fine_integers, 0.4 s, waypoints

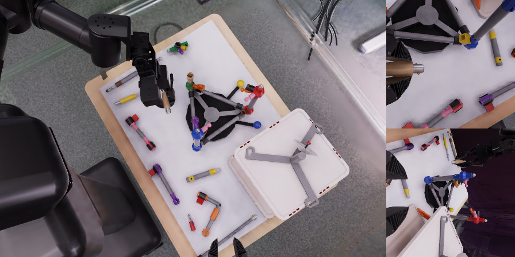R 297 -303 272, 44 77 -46, 87 -49 0, 39. L 373 139 130, 3 -35 -94, -91 38 -17, 22. Camera 270 -193 1102, 13 21 -97, 85 -53 0
29692,-30276,27203,-19988,-11665,-12168,3933,37320,13850,13043,15979,-24614,4641,2213

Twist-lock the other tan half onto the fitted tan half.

29663,-30270,27208,-19986,-11663,-12169,3995,39770,14421,16443,14837,-28175,3533,0
